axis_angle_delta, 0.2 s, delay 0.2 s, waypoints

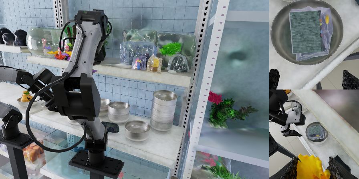R 123 -114 381, 49 60 -64, 75 -66 -4, 38. L 196 92 107, 45 -44 -78, -73 -68 -4, 77. Camera -476 -515 507, 91 27 -31, 30 -95 5

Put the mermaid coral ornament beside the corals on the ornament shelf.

right position: 8.9 1.8 7.0; rotation: 0.10 0.07 -0.99 24.3; gripper: 0.0
left position: 1.4 -0.6 2.0; rotation: -0.31 -0.85 0.43 5.1; gripper: 7.6
